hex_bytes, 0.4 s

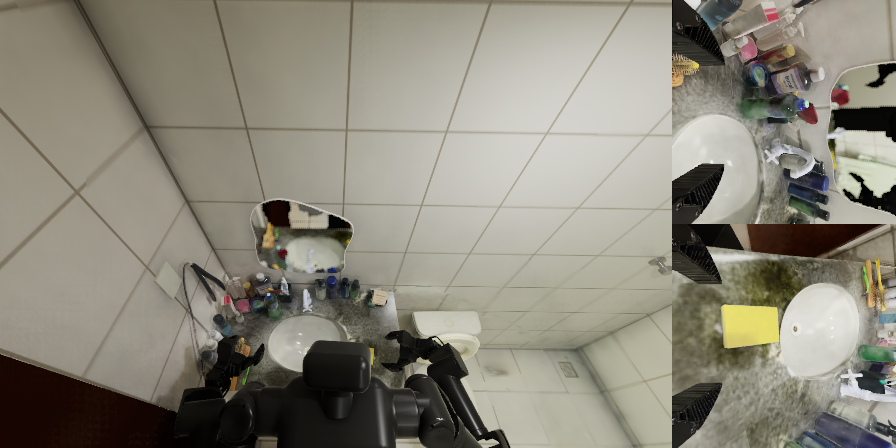R 220 1229 374, -68 71 18, 25 0 97, 105. L -330 1086 370, 20 58 79, 97 3 -26, 105. Camera 1309, 1 73 68, 100 -1 0

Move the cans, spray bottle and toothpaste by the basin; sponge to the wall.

7F77BD85F87D7F377C000800800800800800800000
